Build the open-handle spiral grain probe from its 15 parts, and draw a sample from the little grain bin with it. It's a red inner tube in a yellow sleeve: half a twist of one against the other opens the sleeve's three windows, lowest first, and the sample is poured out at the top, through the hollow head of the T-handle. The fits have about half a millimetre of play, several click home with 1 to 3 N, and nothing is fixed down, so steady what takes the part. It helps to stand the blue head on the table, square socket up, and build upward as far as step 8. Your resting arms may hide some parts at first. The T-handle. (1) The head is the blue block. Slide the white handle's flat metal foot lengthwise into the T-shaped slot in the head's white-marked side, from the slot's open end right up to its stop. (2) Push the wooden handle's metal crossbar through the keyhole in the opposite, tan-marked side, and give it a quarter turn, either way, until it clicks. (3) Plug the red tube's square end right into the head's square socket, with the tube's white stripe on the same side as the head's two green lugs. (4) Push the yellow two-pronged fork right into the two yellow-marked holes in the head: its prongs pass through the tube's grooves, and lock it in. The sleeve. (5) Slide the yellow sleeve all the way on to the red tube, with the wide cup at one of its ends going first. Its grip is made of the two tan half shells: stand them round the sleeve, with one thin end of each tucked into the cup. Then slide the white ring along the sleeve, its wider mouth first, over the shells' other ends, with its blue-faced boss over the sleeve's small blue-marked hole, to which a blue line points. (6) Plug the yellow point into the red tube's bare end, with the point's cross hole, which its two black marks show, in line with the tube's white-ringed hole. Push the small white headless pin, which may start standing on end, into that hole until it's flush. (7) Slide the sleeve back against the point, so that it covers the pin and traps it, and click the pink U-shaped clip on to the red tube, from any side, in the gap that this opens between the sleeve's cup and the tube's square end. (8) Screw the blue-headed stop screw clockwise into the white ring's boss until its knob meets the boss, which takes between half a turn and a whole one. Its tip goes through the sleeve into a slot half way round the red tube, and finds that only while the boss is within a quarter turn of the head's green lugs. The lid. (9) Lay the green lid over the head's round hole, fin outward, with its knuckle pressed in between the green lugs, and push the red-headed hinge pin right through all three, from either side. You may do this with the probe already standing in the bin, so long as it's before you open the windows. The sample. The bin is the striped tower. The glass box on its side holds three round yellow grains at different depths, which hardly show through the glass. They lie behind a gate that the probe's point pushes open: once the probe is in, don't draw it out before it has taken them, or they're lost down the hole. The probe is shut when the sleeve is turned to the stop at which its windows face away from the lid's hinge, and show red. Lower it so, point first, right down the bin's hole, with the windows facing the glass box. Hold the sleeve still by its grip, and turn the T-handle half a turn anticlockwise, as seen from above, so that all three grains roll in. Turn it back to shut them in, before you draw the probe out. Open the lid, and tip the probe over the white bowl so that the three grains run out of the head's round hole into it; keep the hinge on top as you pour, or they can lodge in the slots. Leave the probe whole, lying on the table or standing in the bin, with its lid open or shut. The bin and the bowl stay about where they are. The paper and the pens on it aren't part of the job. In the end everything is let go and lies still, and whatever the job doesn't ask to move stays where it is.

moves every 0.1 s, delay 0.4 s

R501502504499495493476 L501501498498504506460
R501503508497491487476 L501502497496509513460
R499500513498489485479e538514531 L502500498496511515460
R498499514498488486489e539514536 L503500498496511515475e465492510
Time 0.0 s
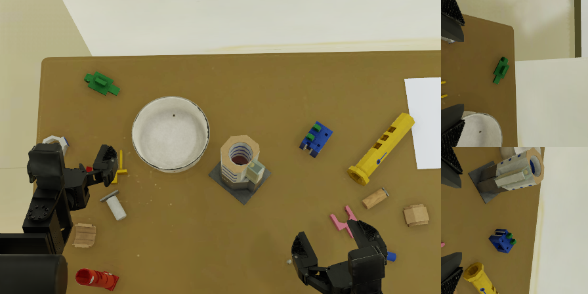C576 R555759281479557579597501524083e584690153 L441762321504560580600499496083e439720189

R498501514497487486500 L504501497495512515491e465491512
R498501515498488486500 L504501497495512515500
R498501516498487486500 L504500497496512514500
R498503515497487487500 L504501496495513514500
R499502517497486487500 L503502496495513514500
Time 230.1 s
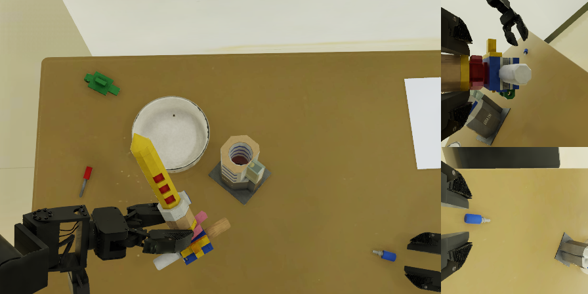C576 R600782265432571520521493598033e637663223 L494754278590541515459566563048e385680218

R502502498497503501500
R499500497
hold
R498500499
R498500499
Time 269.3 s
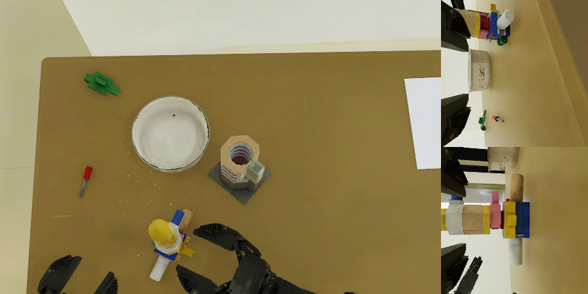C576 R488769269413527541457500410063e610706214 L450771262538549578410501543060e381673195

R491500505e494503513
R494499503
R494499502
R493499503
R492499504
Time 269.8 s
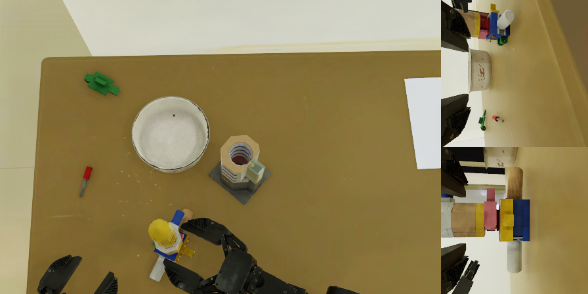C576 R483771272413526542457501410063e605710217 L450771262538549578410501543060e381673195

R494500503
R495499502e497500510
R496499502e498499511
R498499501
R499499501
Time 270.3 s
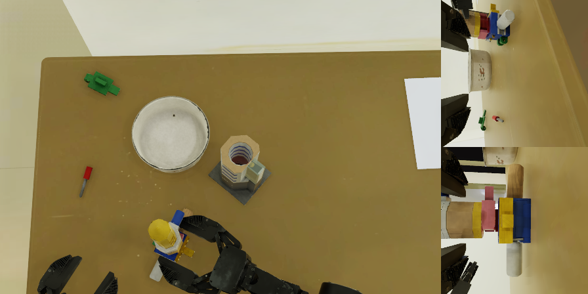C576 R480772273413526542457501410063e604711219 L450771262538549578410501543060e381673195

R499498501500500501460
R499498502500500501460
R499498501500500500460
R499498501500500500460
R499498501501500501460
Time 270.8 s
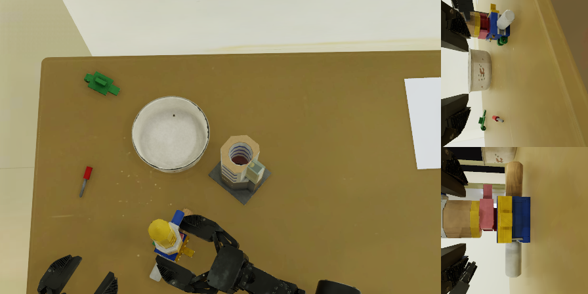C576 R479772273413526541457501410060e603711221 L450771262538549578410501543060e381673195

R499498501501500501460
R498498501
R498498501
R498498501
R498498501
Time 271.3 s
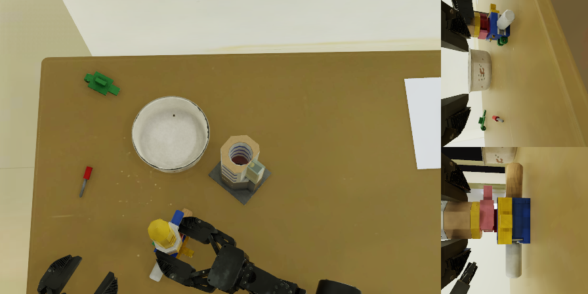C576 R479772273413525541457501410047e603711221 L450771262538549578410501543060e381673195

R498498501
R499498501
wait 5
R499485501
R499471501499501500490
R500465502496502504490
R499464503493502507490
R503472504489504508490
R504475505487505510490
R504476505487505511490
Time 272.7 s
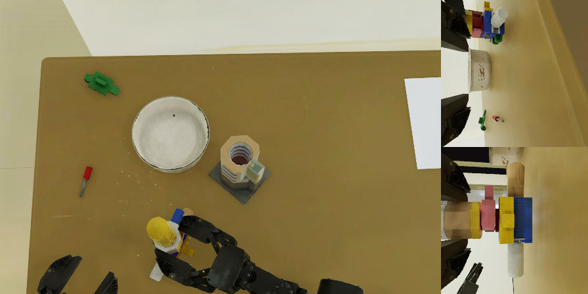C576 R480766274413526542456499410047e606709222 L450771262538549578410501543060e381673195

R505475507486506511490
R505475508486506511490
R505475507487505511490
R506475508486504511490
R506475508486504511490
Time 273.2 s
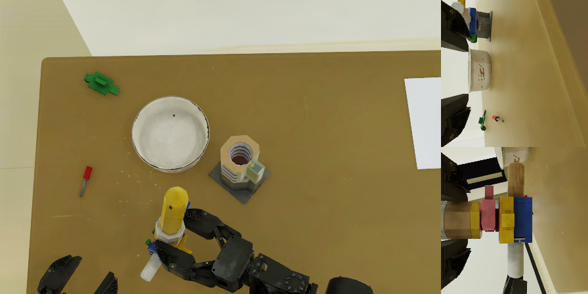C576 R482754276413522544451472417047e611706220 L450771262538549578410501543060e381673195

R506474509487505511490
R506475508487504512490
R507475509487504512490
R507476510486504511490
R507475509486503512490
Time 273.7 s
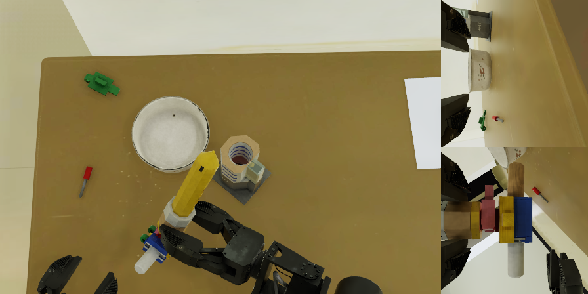C576 R485744280413517547453442434047e614703219 L450771262538549578410501543060e381673195

R507475509487503512490
R508476510487503512490
R508476510487503512490
R508476510487503511490
R508476510487503512490
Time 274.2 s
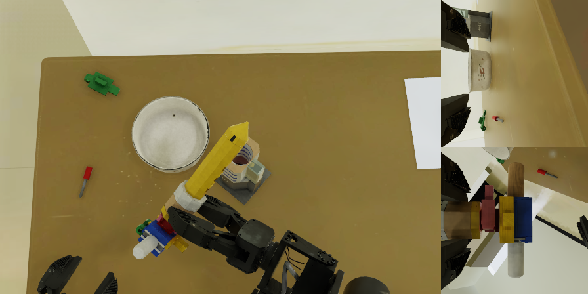C576 R489733285414511550464418456047e618699218 L450771262538549578410501543060e381673195

R508476510488502512490
R508478510487502512490
R507478509487502512490e505494498
R507478509488501512490
R508479509487501513490
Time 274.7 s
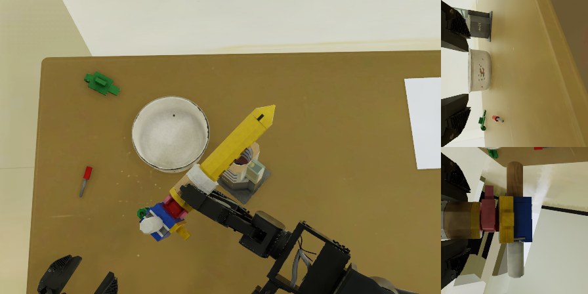C576 R493723290415506553482403481047e621696218 L450771262538549578410501543060e381673195

R509480510487501512490
R507480509488501512490
R507480510488501513490
R508481509488500513490
R508482509488500512490
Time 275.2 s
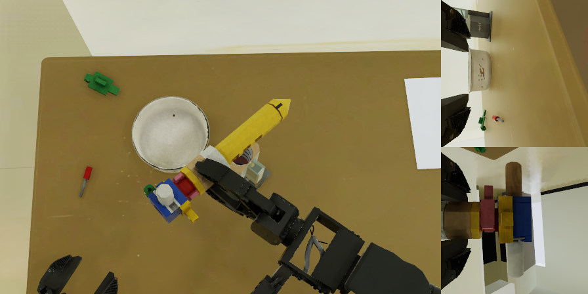C576 R498714295417500555505400508047e624692219 L450771262538549578410501543060e381673195

R508484510488500512490
R508484509488500513490
R509486510487500513490
R508487509487500512490
R508487509488500512490
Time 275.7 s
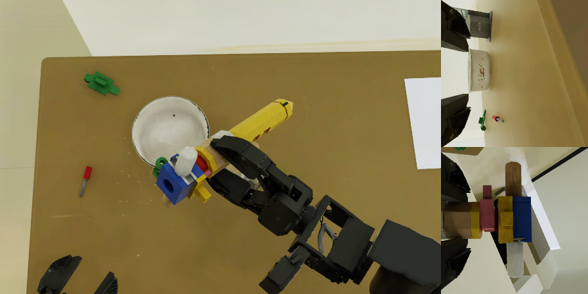C576 R502706300418494557528409531047e626689220 L450771262538549578410501543060e381673195

R508487509488499513490e499503496
R508489509488499513490e498505495
R508489509488499514490
R507490508488499514490
R507491508488499513490
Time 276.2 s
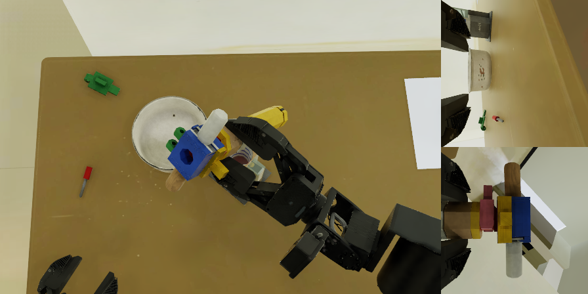C576 R506700305420489559548429552047e627688220 L450771262538549578410501543060e381673195

R507493508488498513490
R507493508488498514490
R506494507488498514490
R506494506488498514490
R505498506489498513490
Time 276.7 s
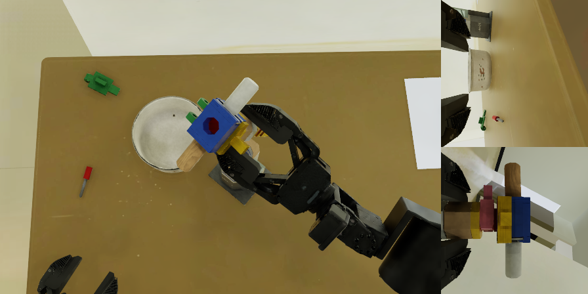C576 R510696309422483560561457567047e625690218 L450771262538549578410501543060e381673195

R505500505490498512490
R503504503493499509490
R502505501496499505490
R501506500497499504490
R502502501499500503490e495506495
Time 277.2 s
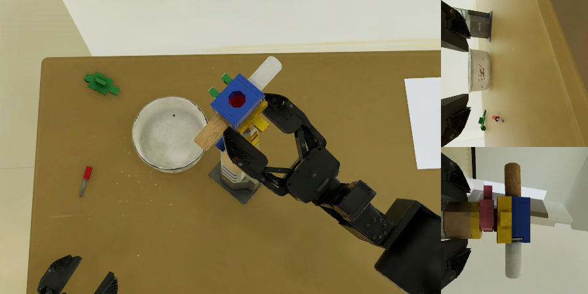C576 R513695313425478562565489575047e623694217 L450771262538549578410501543060e381673195

R501503500
R502504501
R501504501
hold
R500498499
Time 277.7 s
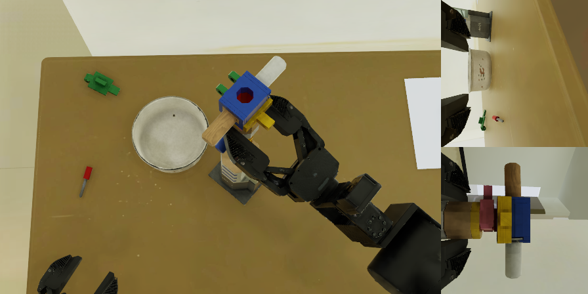C576 R514699313425476562564499577047e620697216 L450771262538549578410501543060e381673195

R501496499
R501496499
R501496500
R500497500
R500497500
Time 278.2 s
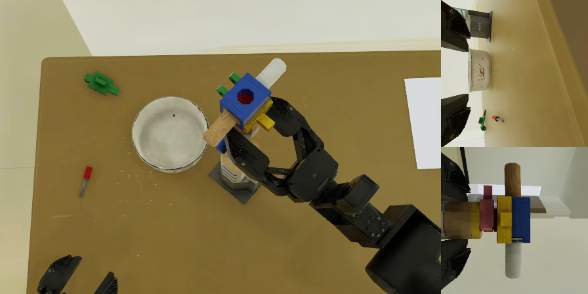C576 R514701314426476563565499576047e619698215 L450771262538549578410501543060e381673195

R500496500
R500496499
R500496499
R500496499
R500496499
R500496499
R501497500
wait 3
R501506500
R502512500500499501490
R501518500
R501520501500499500490
R500520501
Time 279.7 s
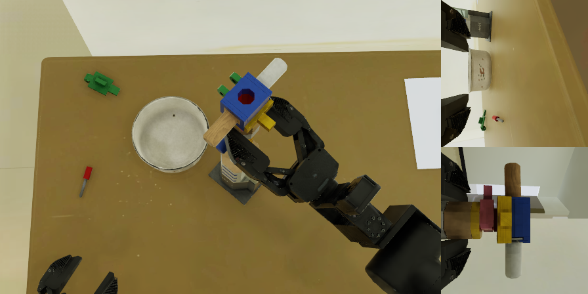C576 R514700313426475562565499576047e619699215 L450771262538549578410501543060e381673195

R500521501
R500524500
R500527501
R500531501
R500534501
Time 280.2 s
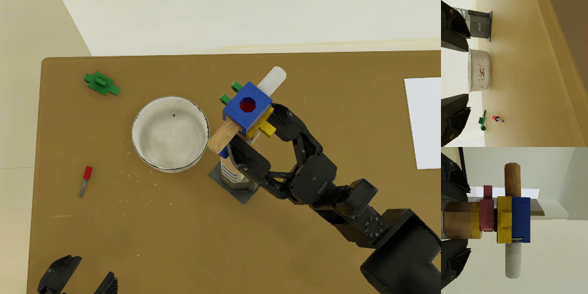C576 R515709313425475561563499578047e615702215 L450771262538549578410501543060e381673195

R500536502
R500534501e476516497
R500531501e477514497
R502527502
R501518502
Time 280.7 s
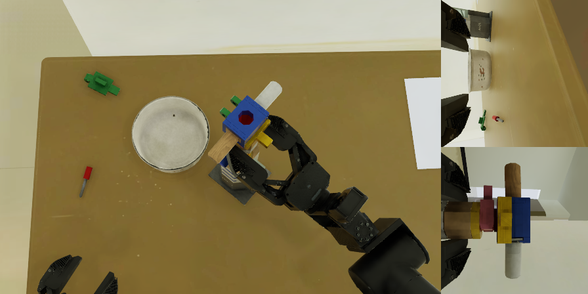C576 R515723313425474561563499578047e607709214 L450771262538549578410501543060e381673195

R500514501
R500514501
R500513501
R500509501
R500508501
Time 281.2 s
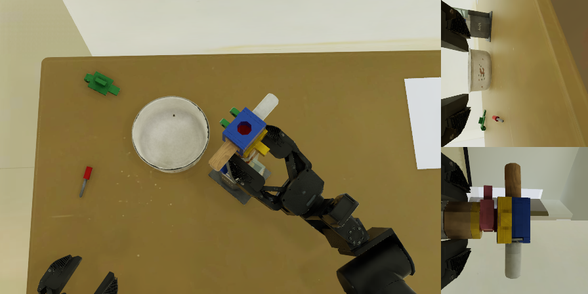C576 R515735313425475561563499578047e598714214 L450771262538549578410501543060e381673195

R500508501
R500508501
R500507501
R499506501
R499505501
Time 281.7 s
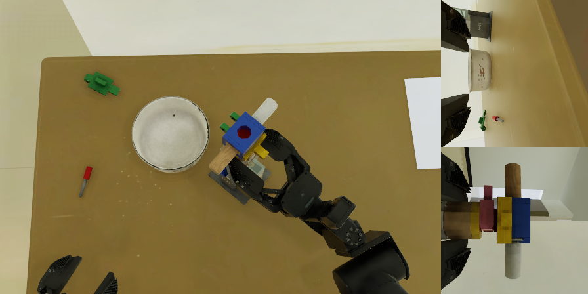C576 R515740313425475561563498578047e595716215 L450771262538549578410501543060e381673195

R500503501
R500503501
R500502501
R500502501
R500502501
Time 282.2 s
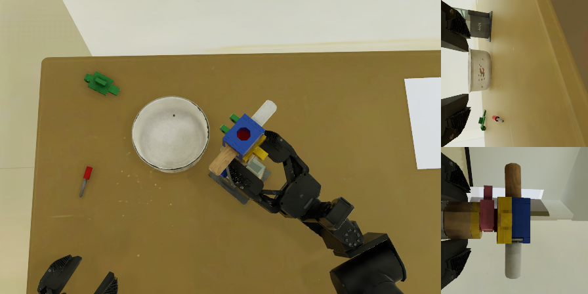C576 R515743313425474561563498578047e592717216 L450771262538549578410501543060e381673195

R500502501
R500502501
R500502501
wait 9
L498501515499500502477
L496503529498499504477
L495499539499499504482
L496499539499499504492
L496500539500499504500
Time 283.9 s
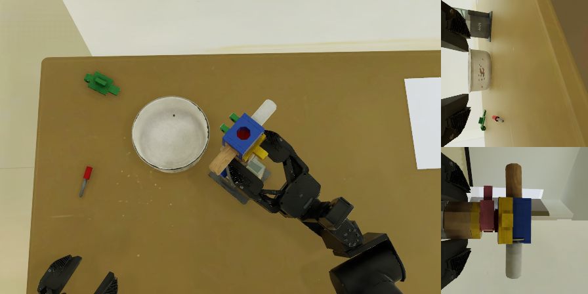C576 R515743313425474561563499578047e592717216 L450772263537550578410501543057e381673195

L496500539500500503500
L495500538499500503500
L494500539499499504500
L495500539500499503500
L495500539500500503500
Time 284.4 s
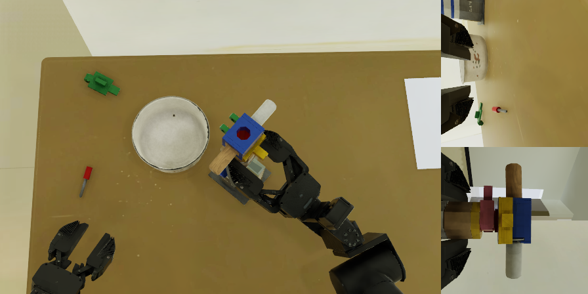C576 R515743313425474561563499578047e592717216 L448774280532556577409495542037e381675200

L494501538499500503500
L495500539500499503500
L494500539500499503500
L495500538499500503500
L494500538499500503500
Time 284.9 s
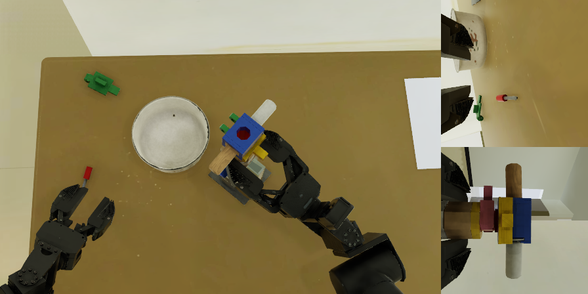C576 R514743313425474561563499578047e592717216 L446776298528560575409491542037e383679206

L495500539500499503500
L494500538499499503500e512513518
L495500537499500503500
L494500539500499503500
L495501538499499503500
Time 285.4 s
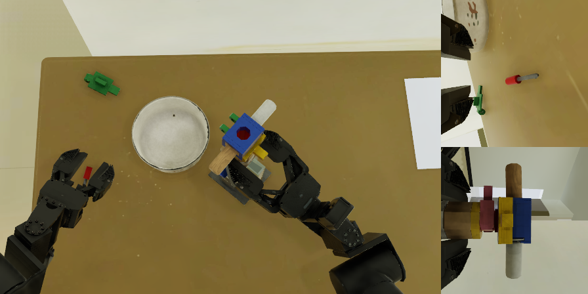C576 R514743313425474561563499578047e592717216 L444777317524563574410486541037e387684215

L495500538499500503500
L496498524
L496498520500499502500
L496502520499500503500
L498499523499500503500
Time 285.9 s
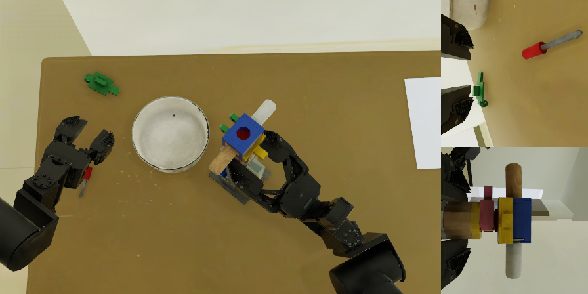C576 R514743313425474561563499578047e592717216 L443779335521566572410483541037e394689225

L497500518
L498500514
L498500509500500501500
L499500508499500502500
L499500508
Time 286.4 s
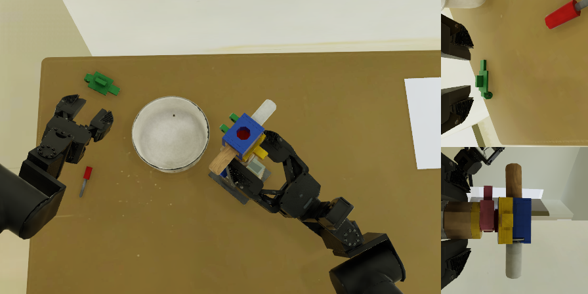C576 R514743313425474561563499578047e592717216 L441779345517568572411480541037e399691233

L499499508
L498500508
L499501508500500502500
L499500506
L499499503
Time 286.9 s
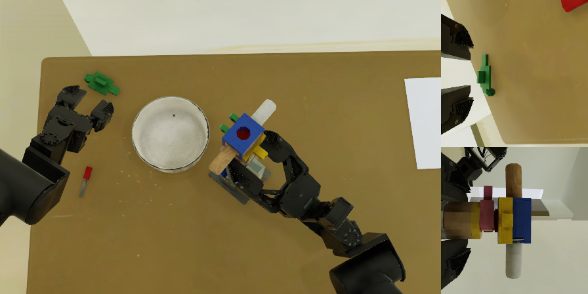C576 R514743313425474561563499578047e592717216 L441780350516569571411479541037e402691237

L498500501
hold
hold
hold
hold
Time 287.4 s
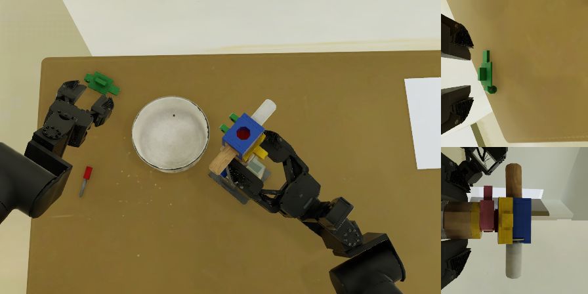C576 R514743313425474561563499578047e592717216 L441780352515569571412477541037e404692239

L501506508
L503512513
L503510511
L502508509
L500507509
L502506508
L501506507
L501503504
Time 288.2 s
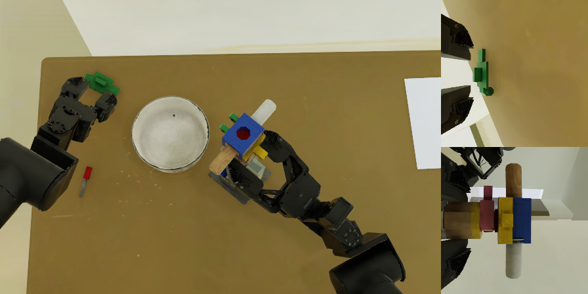C576 R514743313425474561563499578047e592717216 L442784356515569571412477541037e409693242

L501502503
L500503505
L501504506
L501503504
L501501502
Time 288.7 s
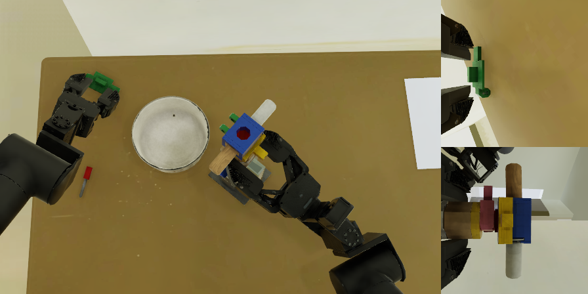C576 R514743313425474561563499578047e592717216 L442787359515569571412477541037e413695245

L500501502
hold
hold
L500500500499500500464
L501500500499500500464
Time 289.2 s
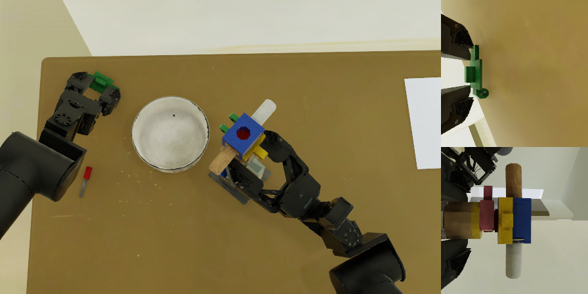C576 R514743313425474561563499578047e592717216 L443788361515569571412477541037e416695247

L500499501500500499474
L500500500500500499478
L499500500500500500478
L500500500500500500478
hold
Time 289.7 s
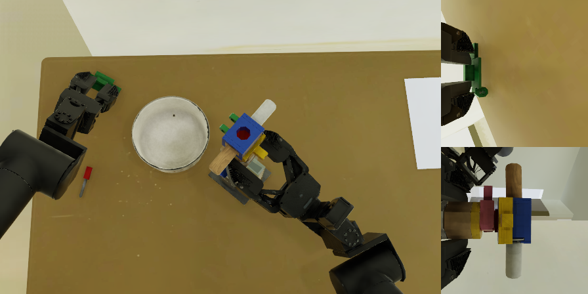C576 R514743313425474561563499578047e592717216 L443788361515569570412477541023e416695247

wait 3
L500485499
L501470499
L506456499501501499490
L513453495500502498490
L520451489499502498490
L524449487499503498490
L529450485500504497490
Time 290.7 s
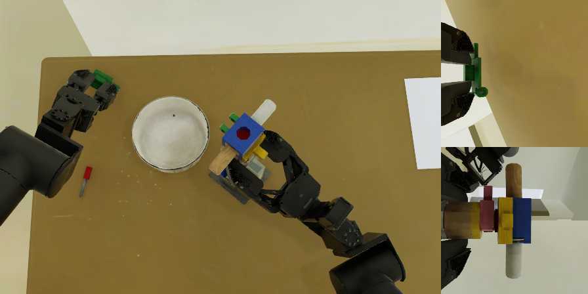C576 R514743313425474561563499578047e592717216 L443781360516570570412478542023e411692246

L529451484500503498490
L532453482499503498490
L533452482500503497490
L534454481500503497490
L534457480499504498490
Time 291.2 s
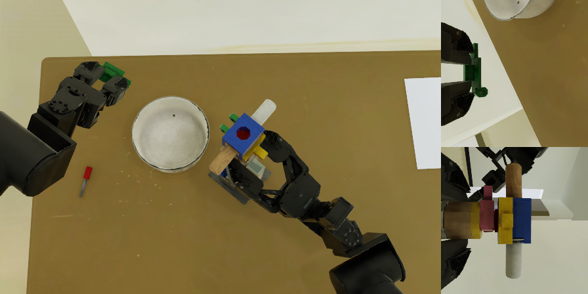C576 R514743313425474561563499578047e592717216 L455757353521571567413482546023e401684243

L537458480499504498490
L538458480500503497490
L540460478500504497490
L540462477499504498490
L542464476499504497490
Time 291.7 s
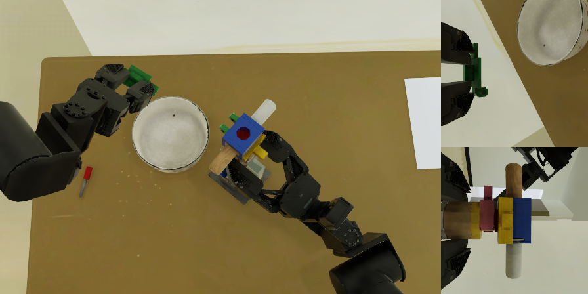C576 R514743313425474561563499578047e592717216 L472736342527572564415487551023e399679245

L543465475499504497490
L537474478499504497490
L533480482500504497490
L528484483500503498490
L520489488
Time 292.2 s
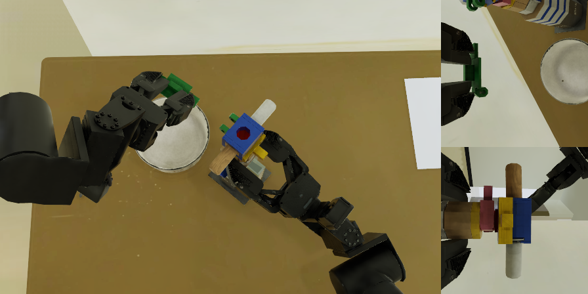C576 R514743313425474561563499578047e592717216 L491717329534572560418492556023e404678251

L521493488499502499490
L524496485499502498490
L526496484499503498490
L518498487499502499490
L515501490499502499490
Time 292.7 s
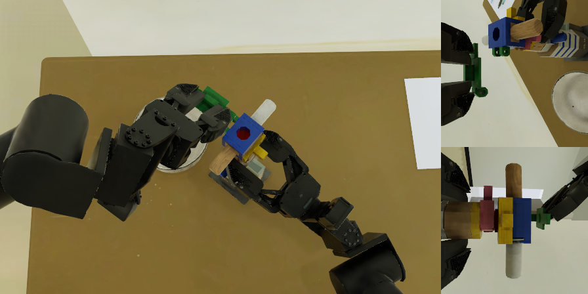C576 R514743313425474561563499578047e592717216 L505708320540571558420496560023e410677256

L512504493499502499490
L509506494
L507505495500501499490
L507505495
L506504496
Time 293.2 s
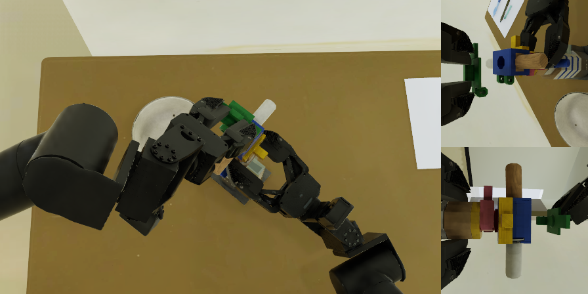C576 R514743313425474561563499578047e592717216 L515707313543571555423499563023e414678259

L503505497
L501506499
L501507499
L501504499
hold
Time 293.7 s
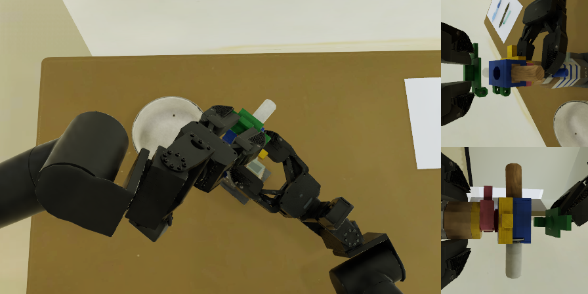C576 R514743313425474561563499578047e592717216 L518710311545571554423500564023e416681259

hold
hold
L500503499499501499490
L499505499
L497506500
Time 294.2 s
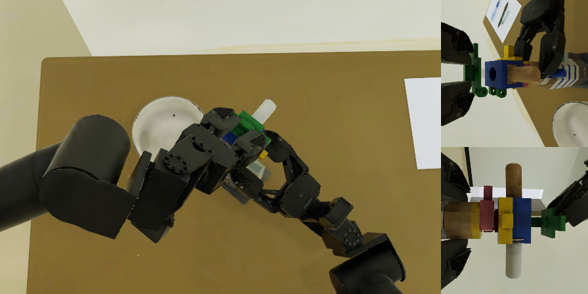C576 R514743313425474561563499578047e592717216 L519712311545571554423500564023e416682258

L498505500
L499503499
L499502499
hold
hold
hold
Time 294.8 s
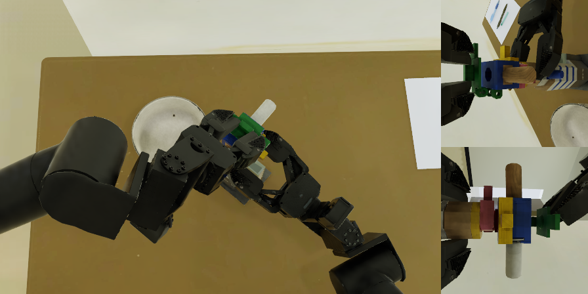C576 R514743313425474561563499578047e592717216 L518714311546571553424501565023e415682257

hold
L499501500499501501490
hold
L500501501
L501502500
L500503500
L500503500
L500502500
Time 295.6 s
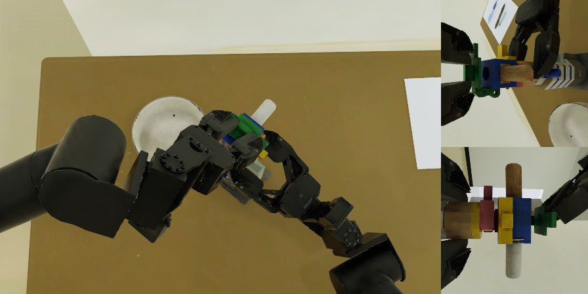C576 R514743313425474561563499578047e592717216 L518714311546572552424501565023e415682257

hold
hold
hold
L500504500
L500507500501499500490
